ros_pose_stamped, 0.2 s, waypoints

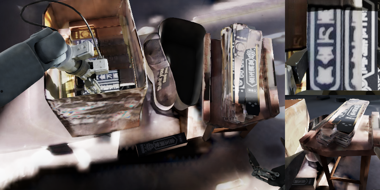R 297 -335 382, 93 24 -26, 25 -97 -2, 101. L 562 121 251, 4 -42 -91, -100 -10 1, 82. Camera 99 15 1215, 40 -2 -92, -5 -100 0
right_pose: {position: {x: 0.2967, y: -0.3351, z: 0.3818}, orientation: {x: -0.789, y: -0.095, z: -0.601, w: 0.082}}
right_gripper: {position: 0.1014}
left_pose: {position: {x: 0.5622, y: 0.1214, z: 0.2510}, orientation: {x: 0.723, y: -0.656, z: 0.158, w: 0.147}}
left_gripper: {position: 0.0822}

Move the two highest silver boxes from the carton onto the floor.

left_pose: {position: {x: 0.5579, y: 0.1228, z: 0.3828}, orientation: {x: 0.724, y: -0.656, z: 0.158, w: 0.147}}
left_gripper: {position: 0.0783}
